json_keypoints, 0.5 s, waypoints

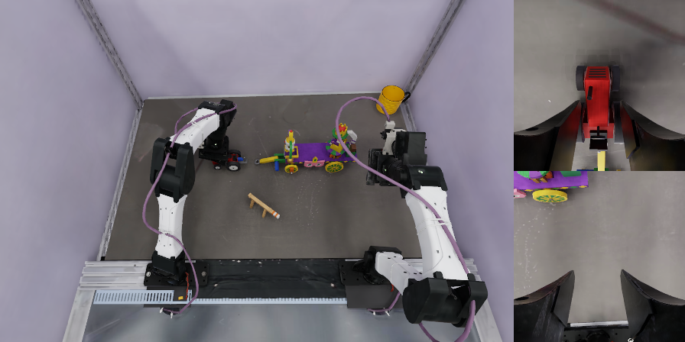R 248 -321 179, 60 -2 -80, -4 -100 0, 53. L 409 182 46, 0 27 -96, 100 2 0, 44. Camera -162 12 954, 49 4 -87, 0 -100 -4
{"right": {"points": [175.7, -317.9, 274.4, 249.8, -284.1, 178.9, 246.5, -357.5, 178.6]}, "left": {"points": [409.1, 149.6, 161.5, 441.1, 182.1, 45.9, 377.2, 181.1, 45.6]}}

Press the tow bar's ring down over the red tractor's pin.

{"right": {"points": [175.8, -317.9, 274.4, 249.9, -283.9, 179.0, 246.6, -357.7, 178.7]}, "left": {"points": [379.7, 133.8, 242.0, 417.9, 126.1, 124.0, 362.2, 158.3, 121.4]}}
